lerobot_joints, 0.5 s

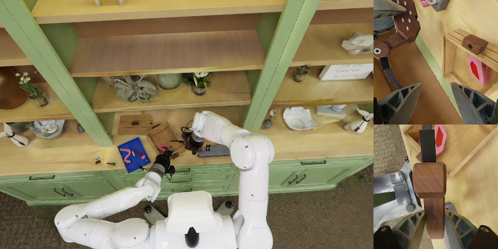R joints 45 -85 -67 -87 104 26 38, 475 -52 151, 11 16 -98, 96 -28 6, 26. L joints 43 -21 -11 -136 55 38 -35, 470 95 161, 86 -31 -41, -20 54 -82, 44. Camera -85 4 1265, 54 -2 -84, -7 -100 -2
{"right_j1.pos": 44.5, "right_j2.pos": -85.3, "right_j3.pos": -67.4, "right_j4.pos": -87.3, "right_j5.pos": 104.1, "right_j6.pos": 26.0, "right_j7.pos": 37.6, "right_grip.pos": 30, "left_j1.pos": 43.4, "left_j2.pos": -21.0, "left_j3.pos": -11.0, "left_j4.pos": -136.1, "left_j5.pos": 55.5, "left_j6.pos": 37.8, "left_j7.pos": -34.6, "left_grip.pos": 51}

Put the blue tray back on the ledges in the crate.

{"right_j1.pos": 43.8, "right_j2.pos": -84.4, "right_j3.pos": -67.6, "right_j4.pos": -84.4, "right_j5.pos": 85.0, "right_j6.pos": 13.6, "right_j7.pos": 47.6, "right_grip.pos": 0, "left_j1.pos": 35.7, "left_j2.pos": -17.5, "left_j3.pos": -18.6, "left_j4.pos": -129.3, "left_j5.pos": 44.7, "left_j6.pos": 14.0, "left_j7.pos": -50.6, "left_grip.pos": 52}
